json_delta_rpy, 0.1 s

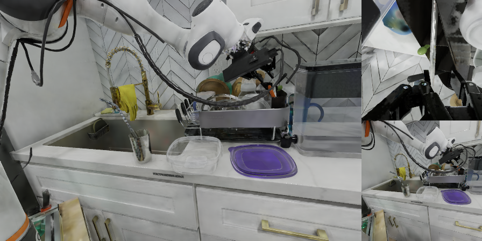R 817 -123 460, 76 -10 -64, -21 90 -39, 35. Camera 184 -480 557, 53 78 -33, 80 -59 -11

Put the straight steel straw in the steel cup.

{"arm": {"position": {"x": 2.4, "y": -0.5, "z": -2.3}, "grip": 0.40}}
